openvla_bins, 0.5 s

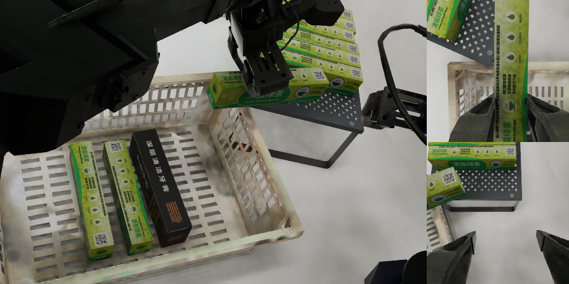R 250 -30 671, -16 -4 99, 96 21 16, 69. L 56 -88 702, 6 46 88, 31 83 -46, 26. Camera 713, 26 -56 -78

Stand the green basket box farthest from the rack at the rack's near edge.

128 128 128 128 128 128 255 170 114 163 111 163 175 1
